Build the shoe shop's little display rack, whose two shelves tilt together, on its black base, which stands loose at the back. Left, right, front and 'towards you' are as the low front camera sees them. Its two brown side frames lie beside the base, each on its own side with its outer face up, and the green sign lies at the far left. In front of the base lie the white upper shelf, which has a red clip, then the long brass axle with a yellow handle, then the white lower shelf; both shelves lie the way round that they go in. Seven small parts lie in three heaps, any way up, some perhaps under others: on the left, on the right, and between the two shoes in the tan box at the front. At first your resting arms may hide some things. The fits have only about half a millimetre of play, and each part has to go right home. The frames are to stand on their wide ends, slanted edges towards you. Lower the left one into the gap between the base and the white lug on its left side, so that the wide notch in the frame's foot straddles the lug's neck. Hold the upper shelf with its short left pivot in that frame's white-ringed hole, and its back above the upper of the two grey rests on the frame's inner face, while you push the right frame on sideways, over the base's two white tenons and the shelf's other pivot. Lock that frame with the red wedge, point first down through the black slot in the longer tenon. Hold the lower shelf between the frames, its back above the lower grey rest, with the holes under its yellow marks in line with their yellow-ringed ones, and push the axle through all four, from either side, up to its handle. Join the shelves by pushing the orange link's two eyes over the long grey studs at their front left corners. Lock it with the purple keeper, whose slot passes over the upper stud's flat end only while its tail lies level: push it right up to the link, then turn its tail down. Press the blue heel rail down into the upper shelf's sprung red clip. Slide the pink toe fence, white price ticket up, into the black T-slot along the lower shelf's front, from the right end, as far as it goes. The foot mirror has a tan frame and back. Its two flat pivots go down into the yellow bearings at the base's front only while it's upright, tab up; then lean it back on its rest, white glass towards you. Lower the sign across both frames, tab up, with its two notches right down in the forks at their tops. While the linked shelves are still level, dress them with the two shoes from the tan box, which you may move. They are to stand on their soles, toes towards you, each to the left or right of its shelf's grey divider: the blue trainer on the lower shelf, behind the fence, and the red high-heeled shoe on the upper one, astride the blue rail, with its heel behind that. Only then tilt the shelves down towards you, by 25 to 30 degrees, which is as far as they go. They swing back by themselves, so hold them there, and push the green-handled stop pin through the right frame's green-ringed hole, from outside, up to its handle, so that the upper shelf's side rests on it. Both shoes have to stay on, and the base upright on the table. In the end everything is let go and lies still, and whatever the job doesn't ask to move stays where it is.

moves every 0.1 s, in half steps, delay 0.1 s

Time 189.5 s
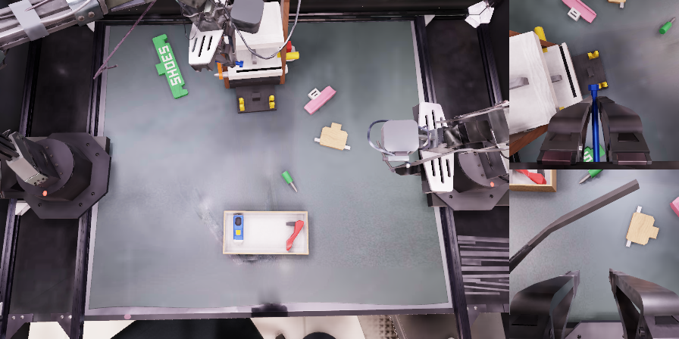C579 R564657285469595499504500400029 L489656339536593493514502599003

L589456610506464494497
L577466602506470494497
L550480584504480493497
L526488572504490493497
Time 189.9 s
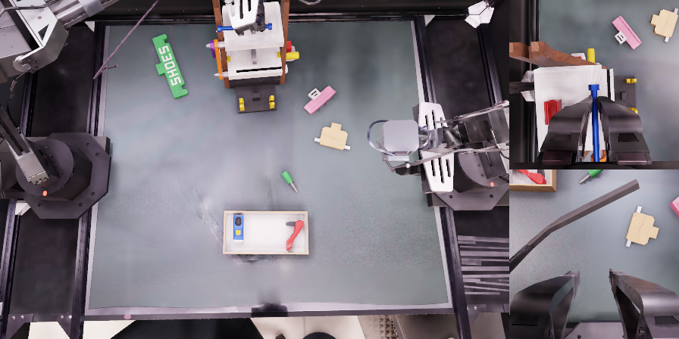C579 R564657285469595499504500400029 L503654357536593501493502600003

L511494561505496491497
L506492557505496491497
L511484542505498491497
L509486535504498493497
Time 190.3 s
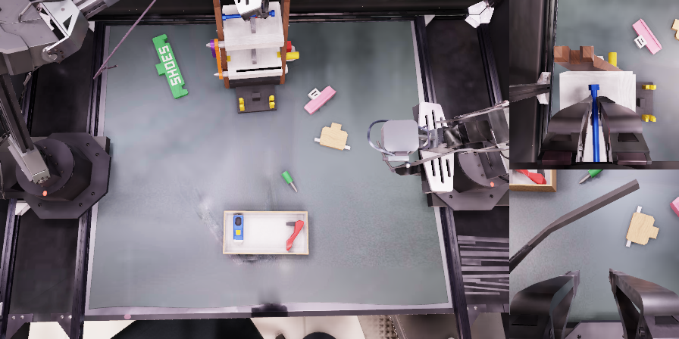C579 R564657285469595499504500400029 L504658366536593502489502599003

L509478522504500493497
L507478517504500493497
L503478516504498493497
L501478515504496495497
